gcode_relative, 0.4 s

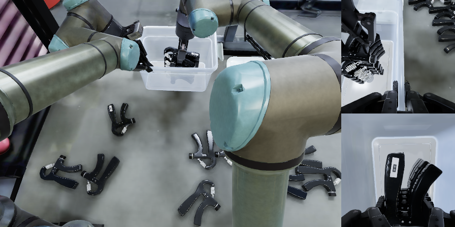R 700 10 118, 0 13 -99, -100 4 0, 61. L 581 122 174, 0 -53 -85, -100 0 0, 12. Camera 75 1 765, 47 5 -88, 5 -100 -2

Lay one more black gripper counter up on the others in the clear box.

T1 G91 G1 X-0.1 Y0.0 Z-4.1 A0.0 B0.5 C-0.5 S21.4
T2 G91 G1 X0.0 Y0.0 Z0.0 A0.0 B0.0 C0.0 S0.0
